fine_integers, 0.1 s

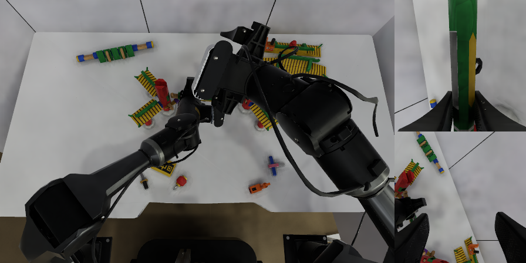R 378 -38 359, 71 42 -57, 70 -35 62, 69. L 425 15 97, 70 -5 -71, -71 5 -71, 20. Camera 121 4 750, 29 0 -96, 0 -100 0
37799,-3788,35867,20493,16912,13813,6887,42548,1469,9683,-17027,18343,-7530,1975

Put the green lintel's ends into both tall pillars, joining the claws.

37785,-3788,35876,20489,16909,13825,6963,42544,1660,9714,-17048,18309,-7546,0
